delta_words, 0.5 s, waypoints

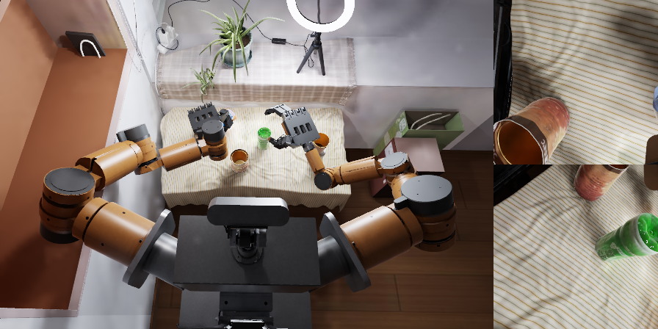R 122 1202 724, -57 81 14, -17 5 -98, 99, tips -93 -62 158, -139 -166 150, -115 -188 147, -37 -90 43, -19 -109 34. L -125 1297 798, 37 93 -9, -79 36 50, 64, tips -92 69 153, -121 146 150, -87 153 151, -37 90 42, -19 109 34. Camera 1391, 0 91 42, 100 -1 0

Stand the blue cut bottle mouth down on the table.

R right 0t500500500i499499500m500500500r500500500l500500501 L left 31 up 11 near 59 tipnear 7 cw 16 tipleft 26 close 1t500500500i500500499m500501500r500500500l500500500
